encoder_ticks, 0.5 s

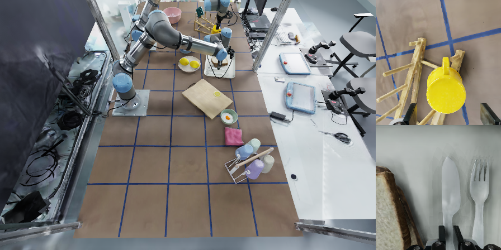R joints 107 -43 67 -115 -91 25, 695 -12 36, -1 0 -100, -14 -99 0, 14. L joints -85 -125 -79 -63 120 18, 709 435 148, 0 51 -86, -21 -84 -50, 78. Camera 423 -1126 1010, 1 49 -87, 100 0 1
3271,1562,2806,741,1014,2335,14,1075,628,1152,1332,3413,2258,78

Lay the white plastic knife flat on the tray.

3270,1567,2810,731,1014,2334,0,1075,628,1152,1332,3413,2258,78
